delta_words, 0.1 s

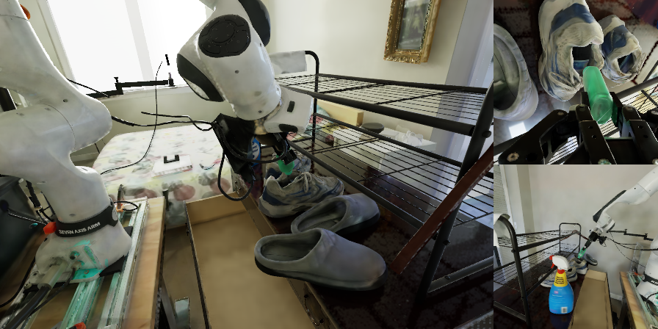R 76 234 547, 30 75 59, -37 -47 80, 27. Camera 427, -3 42 91, 100 7 0

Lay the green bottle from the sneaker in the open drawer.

R left 25 up 21 away 5 tipnear 10 ccw 8 tipleft 7 close 27
